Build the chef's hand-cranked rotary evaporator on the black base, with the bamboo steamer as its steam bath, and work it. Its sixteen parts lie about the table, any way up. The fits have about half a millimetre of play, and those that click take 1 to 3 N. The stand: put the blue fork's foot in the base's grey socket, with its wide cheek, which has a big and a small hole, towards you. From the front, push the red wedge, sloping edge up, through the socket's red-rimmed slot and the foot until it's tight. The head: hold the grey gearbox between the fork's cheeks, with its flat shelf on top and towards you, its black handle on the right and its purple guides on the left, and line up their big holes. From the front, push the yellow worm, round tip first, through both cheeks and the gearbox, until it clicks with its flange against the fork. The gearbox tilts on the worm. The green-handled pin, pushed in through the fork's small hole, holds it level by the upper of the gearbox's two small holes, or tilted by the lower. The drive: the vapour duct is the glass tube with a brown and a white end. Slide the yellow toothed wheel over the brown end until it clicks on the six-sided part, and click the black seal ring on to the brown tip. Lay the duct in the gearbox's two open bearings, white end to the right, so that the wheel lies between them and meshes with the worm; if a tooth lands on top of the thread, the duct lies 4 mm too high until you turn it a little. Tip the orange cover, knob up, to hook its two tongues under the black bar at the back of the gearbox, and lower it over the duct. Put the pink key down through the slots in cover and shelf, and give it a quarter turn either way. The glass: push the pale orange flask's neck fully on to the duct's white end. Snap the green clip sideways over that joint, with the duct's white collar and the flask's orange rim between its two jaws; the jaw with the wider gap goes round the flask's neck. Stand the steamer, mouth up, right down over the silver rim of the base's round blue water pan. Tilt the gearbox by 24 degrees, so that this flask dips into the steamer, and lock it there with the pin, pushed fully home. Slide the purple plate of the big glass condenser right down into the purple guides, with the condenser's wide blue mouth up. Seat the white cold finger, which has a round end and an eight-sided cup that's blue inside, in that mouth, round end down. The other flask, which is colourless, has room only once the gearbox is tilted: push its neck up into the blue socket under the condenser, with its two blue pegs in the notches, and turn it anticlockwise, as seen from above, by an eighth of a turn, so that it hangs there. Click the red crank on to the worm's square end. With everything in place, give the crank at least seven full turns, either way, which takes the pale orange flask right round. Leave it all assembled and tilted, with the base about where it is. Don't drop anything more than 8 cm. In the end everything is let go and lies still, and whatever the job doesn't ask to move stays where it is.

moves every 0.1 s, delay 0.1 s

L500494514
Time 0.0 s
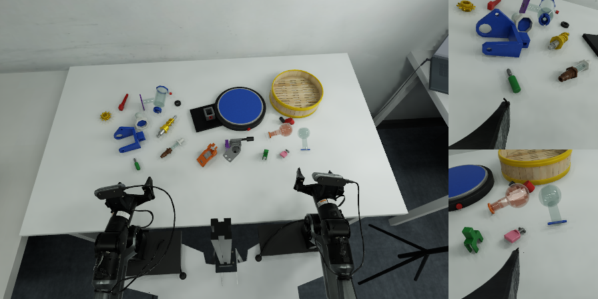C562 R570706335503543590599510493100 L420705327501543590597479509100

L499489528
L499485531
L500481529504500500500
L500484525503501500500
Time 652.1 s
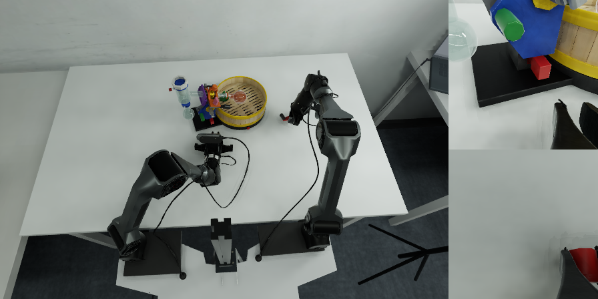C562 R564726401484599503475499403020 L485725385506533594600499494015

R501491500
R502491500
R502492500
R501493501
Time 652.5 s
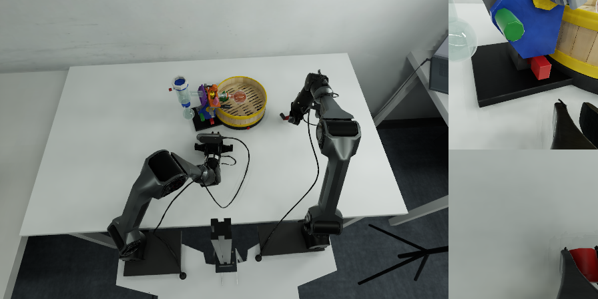C562 R564725401484599503475499403020 L485725385506533594600499494015

R501495501
R501498500
hold
hold
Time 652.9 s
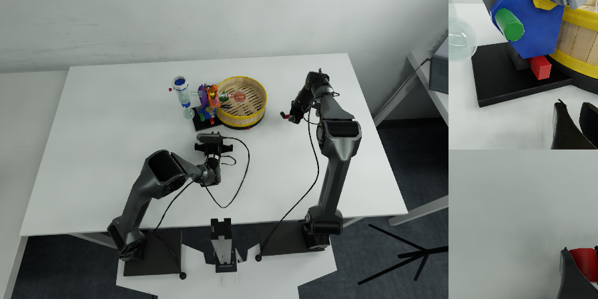C562 R564723401484599504474500403020 L485725385506533594600499494015

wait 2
R499493494501496497490 L496488499502501497500
R497485489502492495490 L493476497503503495500
R496474479503486492490 L488459491506506490500
R495467472504482490490 L484446486508508487500
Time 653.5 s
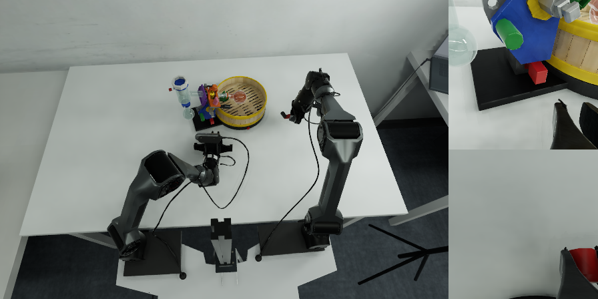C562 R563719398488599506480503402020 L485719383512531594599494490015

R497465466504479488490 L481441480509510484500
R499465463504478487490 L480441475509511483500
R501468462503478486490 L479446468508513483500
R502470461503478486490 L478450463508514483500
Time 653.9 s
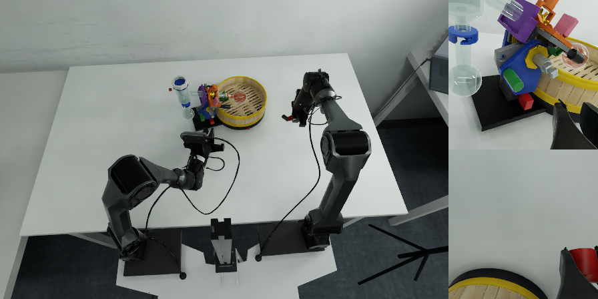C562 R562707389497599510500510400020 L481703376526520594595480478015

R504475464503480487490 L480459463506513484500
R505479467503481488490 L482467464505512485500
R505484472502484490490 L484474468503510488500
R504486475502483489490 L485473470504512488500
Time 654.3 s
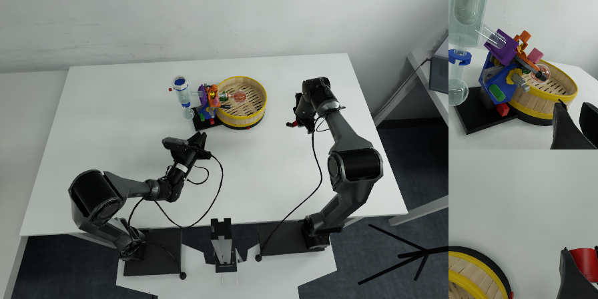C562 R564696376509598517524514404020 L475689362544508589585464461015

R503488476502481487490 L485469472505513487500
R502493483501485490490 L490477481504510490500
R497499498500485489490 L492474495506510492500
R491504509499483488490 L491469507508511494500
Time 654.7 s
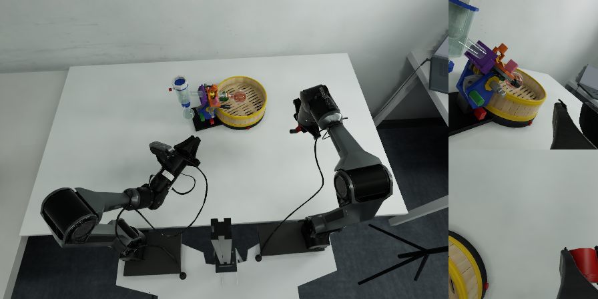C562 R564692371516596522541514410020 L471681356555498583575457450015

R486507517499480486490 L486469511508513499500
R482509522499478485490 L484471510508514503500
R478509524500478485490 L476486509504512510500
R476509525501477485490 L469499508500509515500
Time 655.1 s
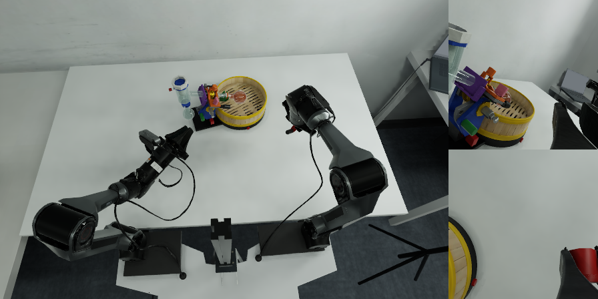C562 R558694375525593525561505421020 L465671359566492575567463436015

R473509525502477486490 L464511506496505518500
R471508525502477486490 L462517504494502519500
R480506519501484490490 L473514502495501514500
R478506518501484490490 L474513501495499512500
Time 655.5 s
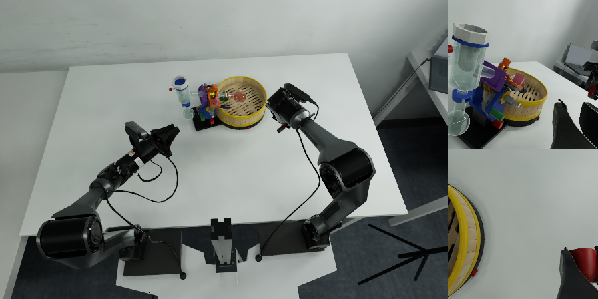C562 R549696380531589534578497437020 L454675360570509571570471435015

R473507518502482489490 L473513501495498511500
R467508520502479487490 L471513501494496511500
R461508520503477487490 L473513501494496509500
R459508519503477487490 L477510501495496508500
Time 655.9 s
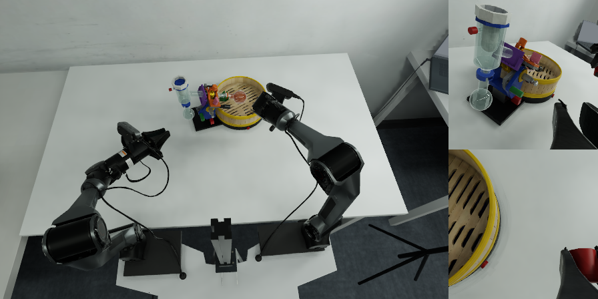C562 R540697385534584542587488452020 L447680359567521571574475437015

R458508517503476487490 L479508501496496507500
R456509515503476487490 L486504502498497504500
R455509514504476487490 L491501502
R468507510503484491490 L494499503
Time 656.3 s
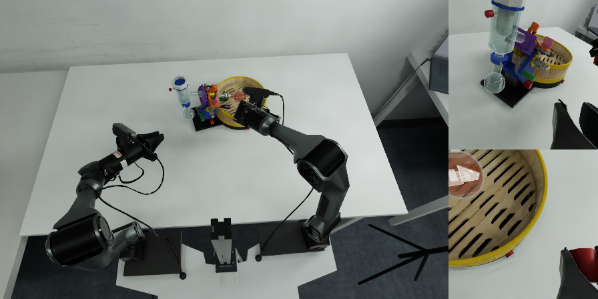C562 R526699388533578553594478474020 L443682359565528571576477439015

R468507508503484491490 L495498503
R463507507503482490490 L495498503
R470506506502485492490 L496498503
R465507504503484491490 L497498503
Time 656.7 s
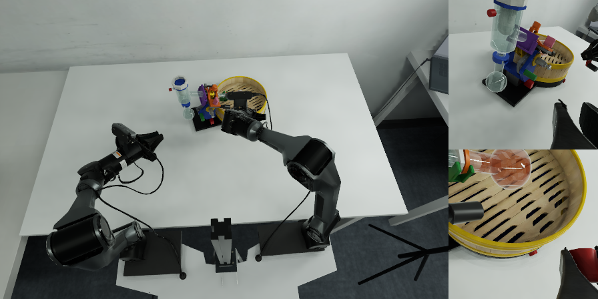C562 R517701389530574561595471487020 L442682359564528571576477440015

R461507503503483491490 L498498502
R468507503503485492490 L498499502
R464508501503484492490
R462508500504483491490
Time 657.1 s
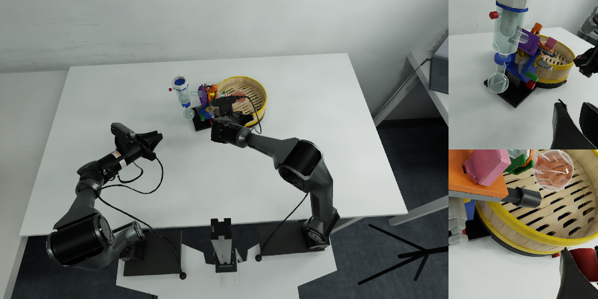C562 R505702388525569568593464502020 L442682359564528572577478440015

R469507500503486492490
R470507499503487493490
R472507499502488494490
R473507499502488494490
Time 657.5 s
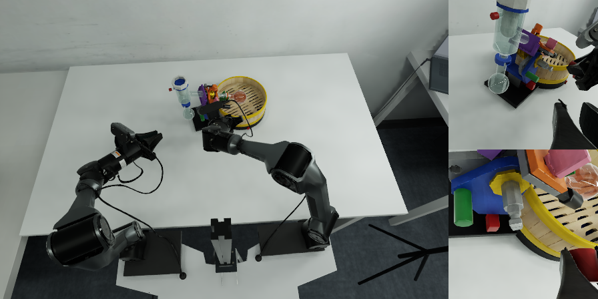C562 R497703387521565573590458512020 L442682359564527572577477440015

R476507500502489494490
R478506501502491495490
R482505502501492496490
R485505502501493497490
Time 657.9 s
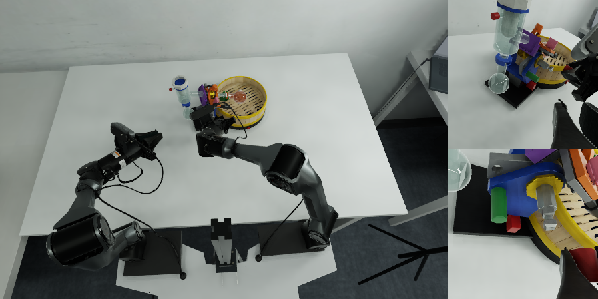C562 R490704386516562577586453519020 L442682359564527572577477440015

R488505502501495497490
R490505504501496497490
R491505506500496498490
R492505508500496497490
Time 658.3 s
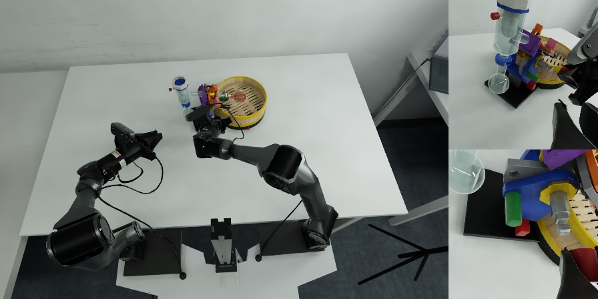C562 R488704387515561578585452522020 L442682359564527572577477440015

R492505508500497498490
R494505505500497498490
R496505504
R497505503
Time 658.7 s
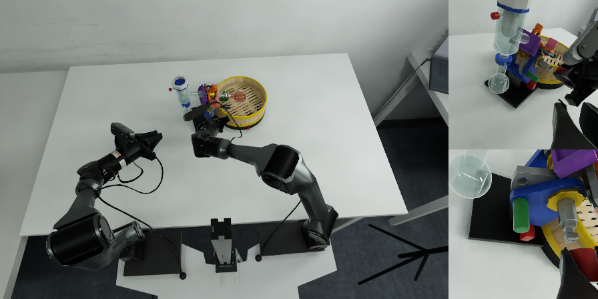C562 R486704387514561578585452523020 L442682359564527572577477440015

R497505503
R497505503
R497505503
R498504502
R500502502
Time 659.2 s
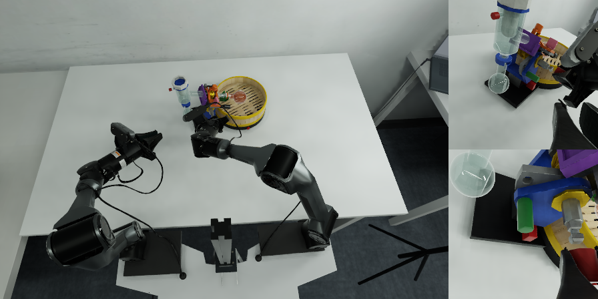C562 R485706388513561578584451524020 L442682359564527572577477440015

hold
hold
hold
hold
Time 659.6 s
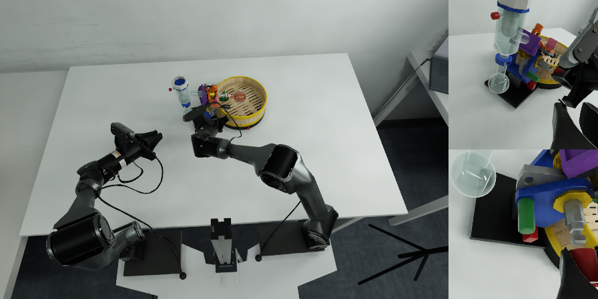C562 R486706388513561578583451525020 L442682359564527572577477440015

hold
R500500501
R500500503
R499500505
R499500505
R498500505
R498500504
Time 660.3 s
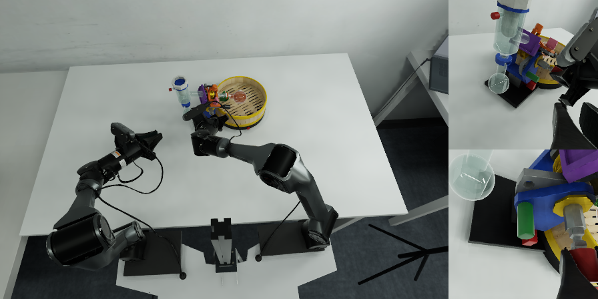C562 R485706390513561578583450525020 L442682359564527572577477440015

R499500503
hold
hold
hold
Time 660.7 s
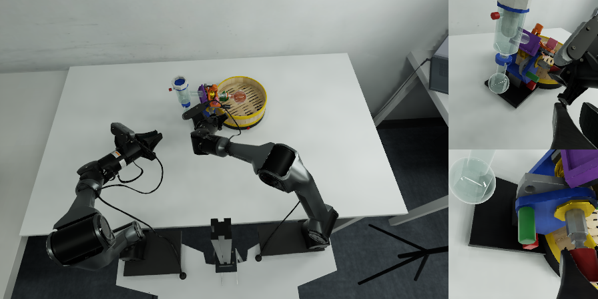C562 R485706391513560579583450525020 L442682359564527572577477440015

hold
R500500502
R500499505
R499499506
R499499506
R499499506
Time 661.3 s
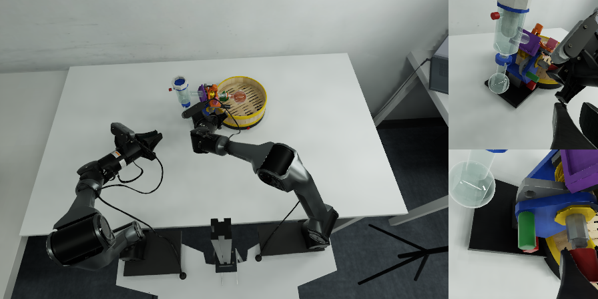C562 R484706392513561578583450525020 L442682359564527572577477440015

R499500507
R499498507501500500490
R499496507
R500496504
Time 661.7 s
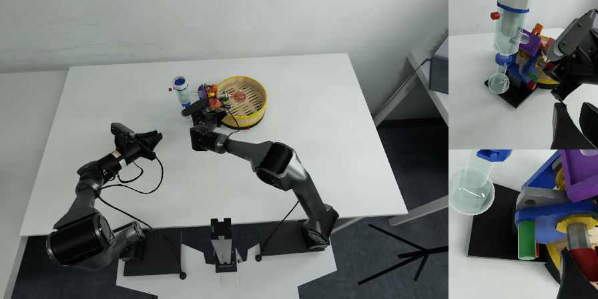C562 R484706394513561578583450525020 L442682359564527572577477440015

R500497503
R499498501
R498500498
R498500498
R499500499
hold
R498500499
R498500498
R499500499
R499500499500500499514
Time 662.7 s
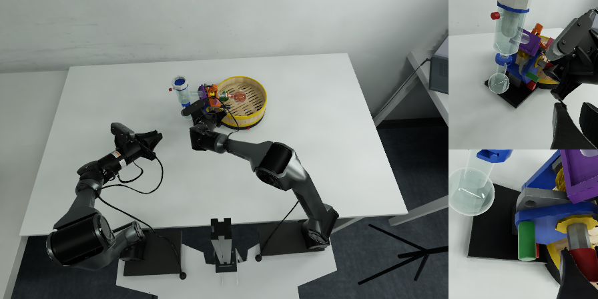C562 R484706394513561578583450524020 L442682359564527572577477440015

R499500499500500499513
R500500499500500499509
hold
hold
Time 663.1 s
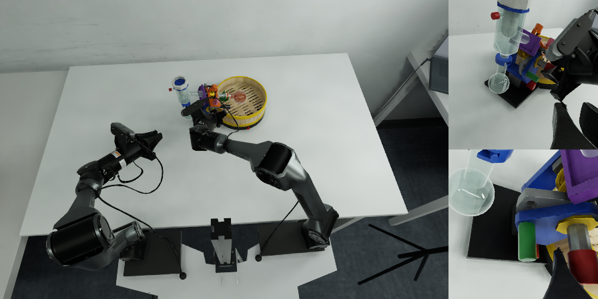C562 R484706394513560579583450524032 L442682359564527572577477440015

hold
R503500492
R504500487
R505500483
R504497488
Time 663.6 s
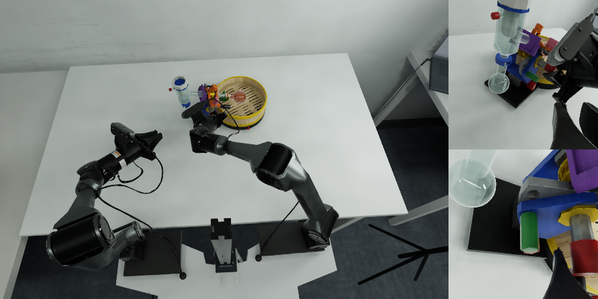C562 R485707392514561578582449525032 L442682359564527572577477440015

R504495490
R504495491
R504496490
R503496490
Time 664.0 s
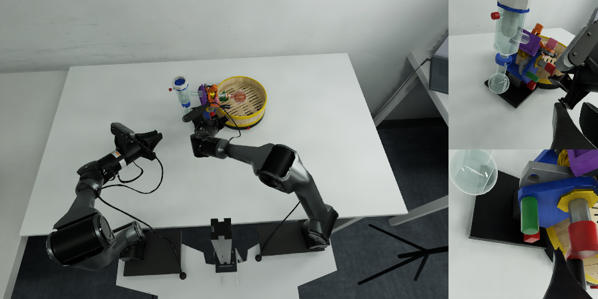C562 R485707389514561578582449525032 L442682359564527572577477440015

R504496491
R504496491
R504496493
R503496496
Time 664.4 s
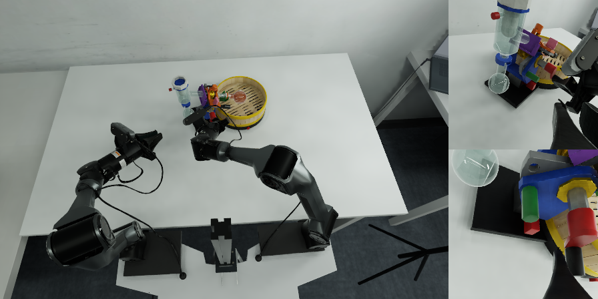C562 R486707386514561578582449525032 L442682359564527572577477440015

R502495498
R502495499
R502495499
R502495499
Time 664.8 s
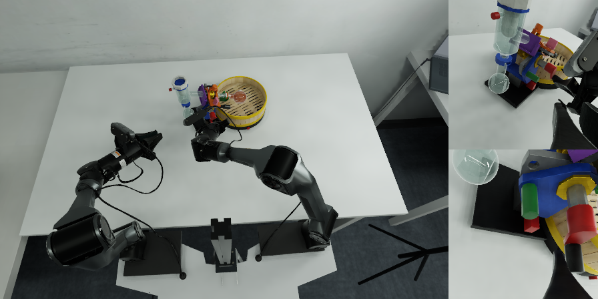C562 R486707385514561578582449525032 L442682359564527572577477440015

R501497499
R501499499
hold
hold
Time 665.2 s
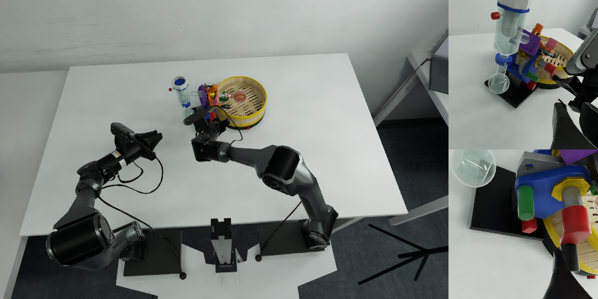C562 R487706385514560578583450524032 L442682359564527572577477440015

hold
hold
R503505501
R505509502
R506511503
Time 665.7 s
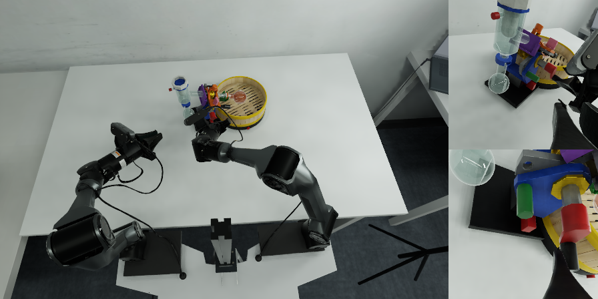C562 R488707385515560579583449524032 L442682359564527572577477440015

R503509503
R502509503499500502500
R502509503
R503510503
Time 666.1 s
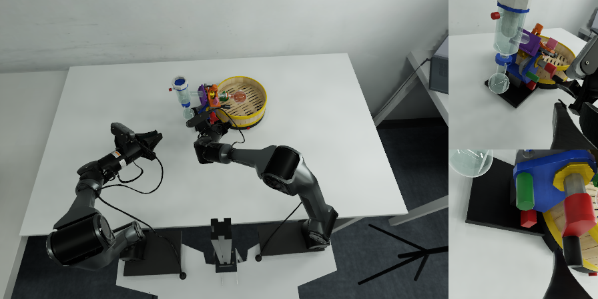C562 R489709385514560579583449524032 L442682359564527572577477440015

R503511503
R503511503
R501509503
R500507502
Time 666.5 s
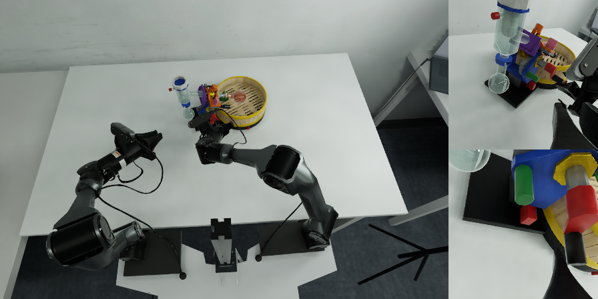C562 R490711385514560578583450523032 L442682359564527572577477440015

R500506502
R500506502
R500506502
R500506502
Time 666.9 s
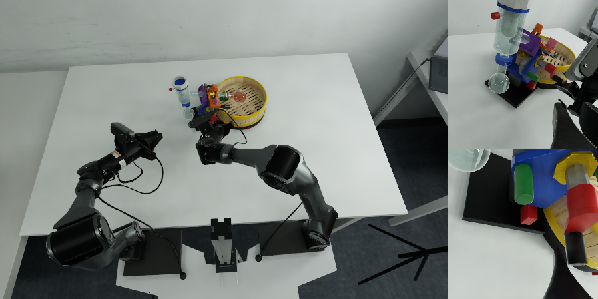C562 R490711385514560579584450524032 L442682359564527572577477440015

R500505502
R500505501
R500504500
hold
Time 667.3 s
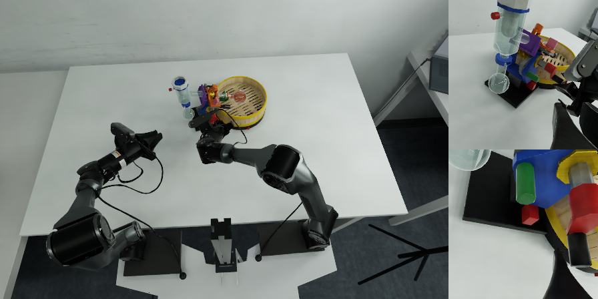C562 R490712386514561578583451524032 L442682359564527572577477440015

hold
hold
hold
R500500500500499500478
R500500500500499500478
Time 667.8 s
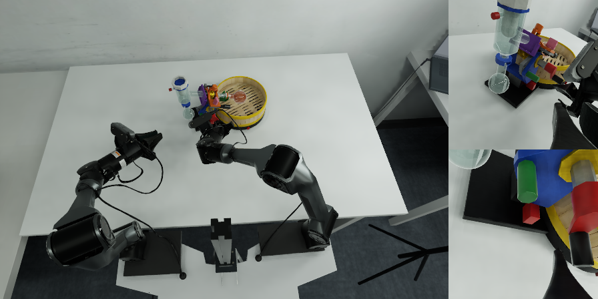C562 R490712386514561578583450524021 L442682359564527572577477440015

R500499500500500501489
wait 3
R487503497500499501506
R475506493500497502500
R470500493
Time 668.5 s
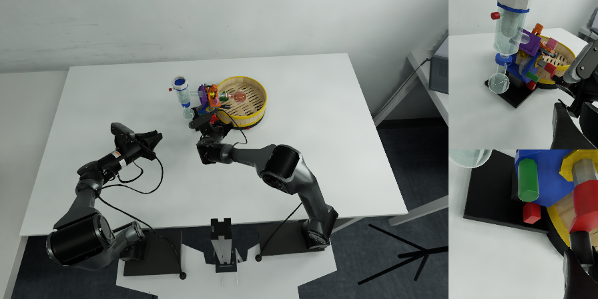C562 R490713386515561578583450523014 L442682359564527572577477440015

R467494493501498502500
R471485494
R476479495502499500500
R484473497
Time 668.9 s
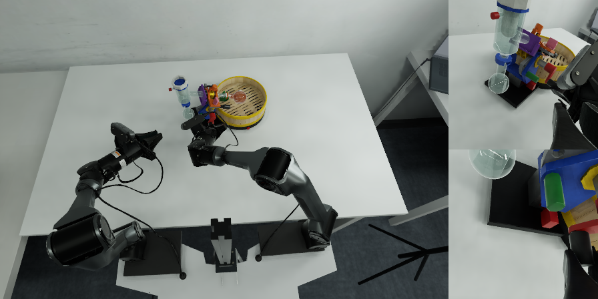C562 R482711383513561578585452523014 L442682359564527572577477440015

R490470499501499499500
R500469502501500498500
R507466504501501499500
R514467505
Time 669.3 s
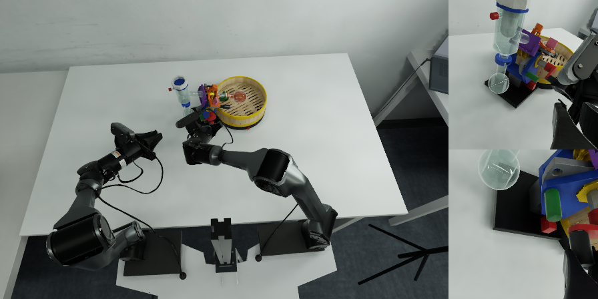C562 R480707383514561578583450524014 L442682359564527572577477440015

R521470506501502499500
R527480506501503499500
R531489507500503498500
R532499507500503498500
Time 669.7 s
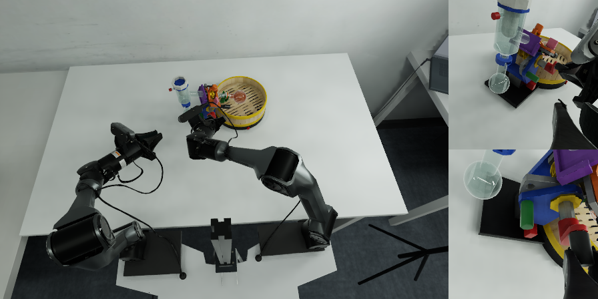C562 R485699384513561578583451524015 L442682359564527572577477440015

R531508506499502498500
R528516505
R525523504498502499500
R515528502
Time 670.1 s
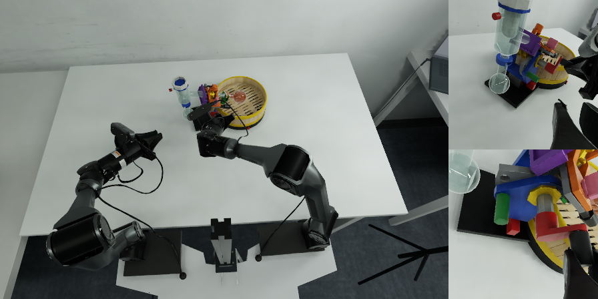C562 R492702386514561578583450524015 L442682359564527572577477440015

R505530499498499500500
R496528497
R489529496499498500500
R482526494500498500500
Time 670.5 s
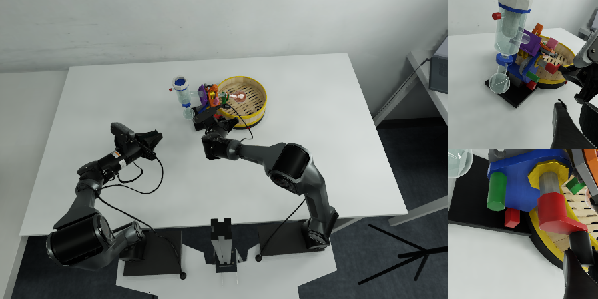C562 R493709387513562578584451524015 L442682359564527572577477440015

R477521494
R473513493501498500500
R469506493
R470497493501498501500
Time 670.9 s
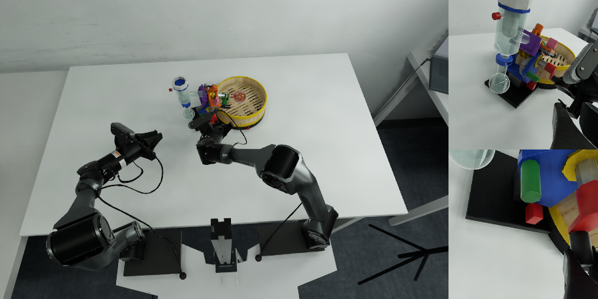C562 R489713385514560578584450523015 L442682359564527572577477440015

R468490493
R470482494501497501500
R475474495
R484469498502499500500
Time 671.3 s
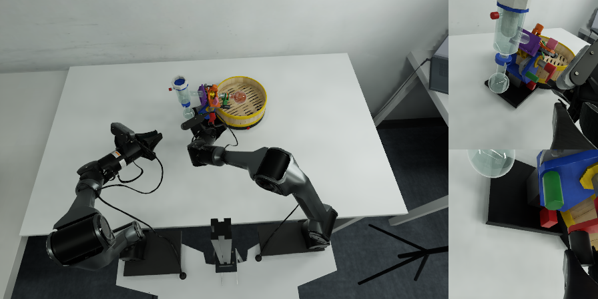C562 R482711383514561578584451523015 L442682359564527572577477440015

R493466501
R504467503502501499500
R510466504
R517469505501501499500
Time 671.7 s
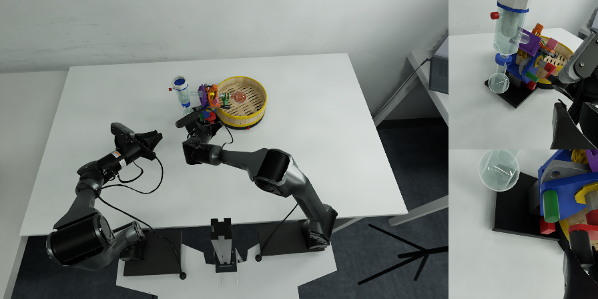C562 R480705383513561578583450524015 L442682359564527572577477440015

R524474506
R529484507500502498500
R532493507499503498500
R531503506499502498500
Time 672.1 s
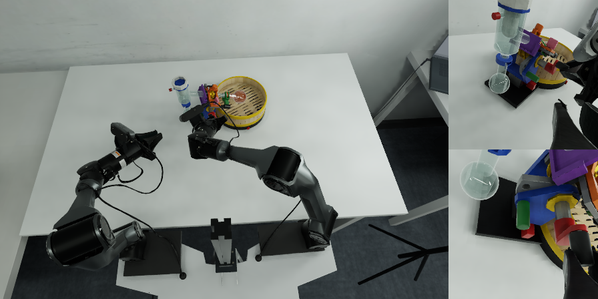C562 R486699384513561578584451525015 L442682359564527572577477440015

R531511506499502498500
R527519505499502498500
R522526504499503499500
R511531501498501499500
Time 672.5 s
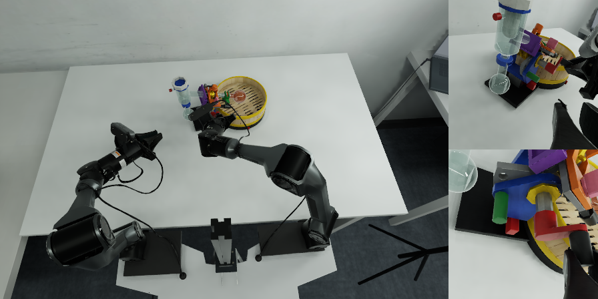C562 R493702386513561578583450525015 L442682359564527572577477440015

R502532498498500500500
R492530496499499500500
R485529495499498500500
R479524494500498500500
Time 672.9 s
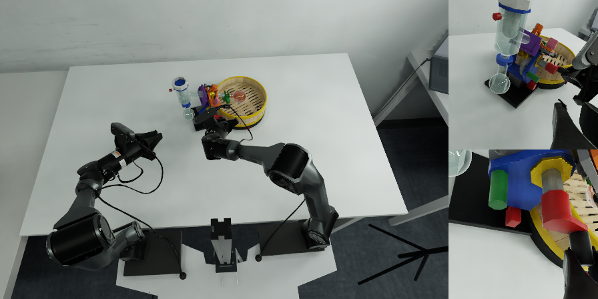C562 R493709387513561578584451524015 L442682359564527572577477440015

R474518494
R471508493500498501500
R469501493501498500500
R469493493
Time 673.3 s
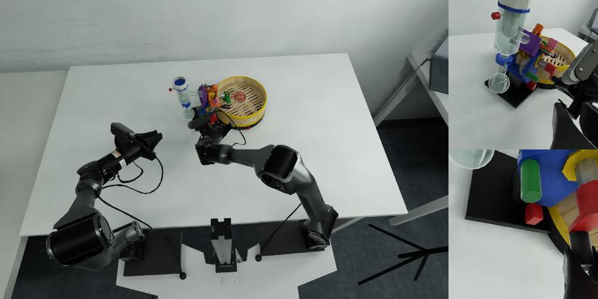C562 R489713385516560578584450522015 L442682359564527572577477440015

R467486493501497501500
R470478494501496501500
R477471496502497501500
R489469499502499500500
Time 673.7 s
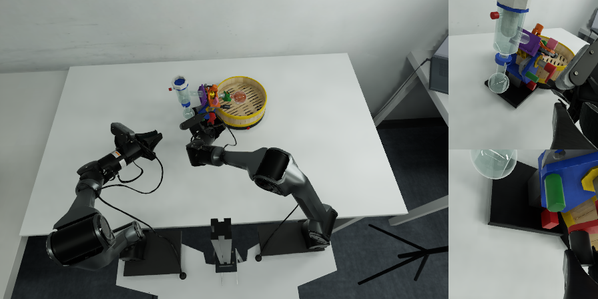C562 R481710383514561578584451523015 L442682359564527572577477440015

R499470501501500499500
R506473502
R509474501500499500500
R509479502
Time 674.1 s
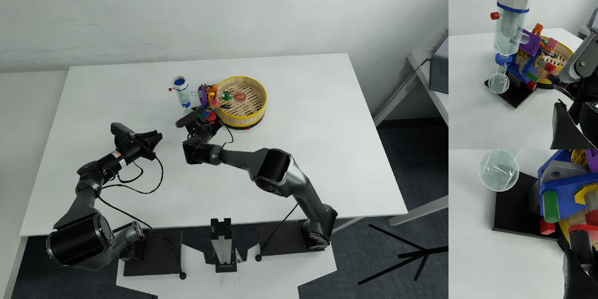C562 R480705383513561578583451525015 L442682359564527572577477440015

R508486502
R505492501
R504493501
R504493501
